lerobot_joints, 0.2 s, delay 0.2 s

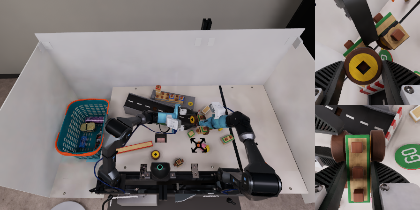R joints -4 65 -46 34 57 -27, 255 -187 150, 38 44 -81, 25 -89 -37, 31. L joints -35 113 -61 71 -56 9, 287 -136 142, 4 -98 -21, -64 13 -76, 51. Camera -196 35 1006, 56 2 -83, 0 -100 -2
{"right_j1.pos": -4.3, "right_j2.pos": 64.6, "right_j3.pos": -45.9, "right_j4.pos": 33.5, "right_j5.pos": 57.1, "right_j6.pos": -26.7, "right_grip.pos": 33, "left_j1.pos": -34.8, "left_j2.pos": 112.6, "left_j3.pos": -60.9, "left_j4.pos": 70.9, "left_j5.pos": -56.3, "left_j6.pos": 8.9, "left_grip.pos": 55}

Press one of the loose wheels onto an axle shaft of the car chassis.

{"right_j1.pos": -4.3, "right_j2.pos": 64.6, "right_j3.pos": -45.9, "right_j4.pos": 33.5, "right_j5.pos": 57.1, "right_j6.pos": -27.1, "right_grip.pos": 0, "left_j1.pos": -34.8, "left_j2.pos": 112.5, "left_j3.pos": -60.9, "left_j4.pos": 71.1, "left_j5.pos": -56.1, "left_j6.pos": 8.9, "left_grip.pos": 73}
